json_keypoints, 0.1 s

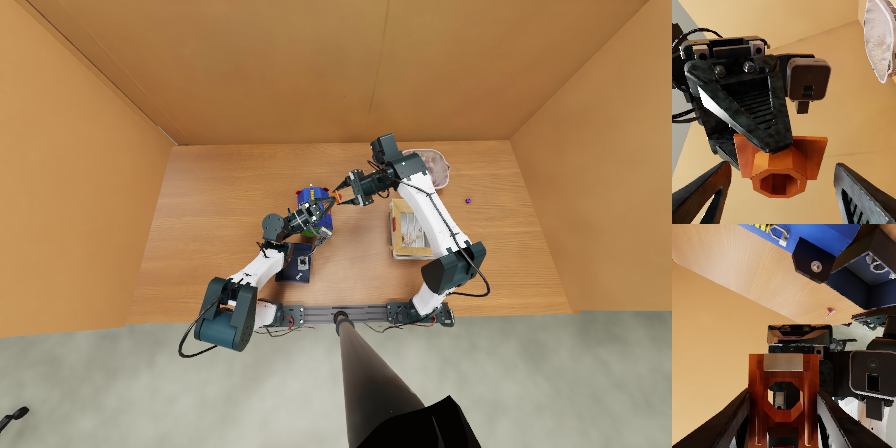R 331 19 282, -8 84 -53, -88 -31 -36, 38. L 325 39 273, 47 -87 15, 35 3 -94, 61. Camera 19 35 896, 35 -1 -94, -2 -100 0
{"right": {"points": [341.4, -82.0, 345.9, 357.0, 28.3, 292.7, 305.9, 10.0, 271.6]}, "left": {"points": [268.5, 142.9, 255.2, 339.5, 39.9, 235.2, 311.1, 37.5, 311.1]}}

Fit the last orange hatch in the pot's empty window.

{"right": {"points": [341.3, -82.0, 345.9, 340.1, 22.3, 285.7, 322.6, 16.0, 278.5]}, "left": {"points": [268.5, 142.9, 255.2, 339.7, 40.0, 234.9, 310.9, 37.5, 311.4]}}
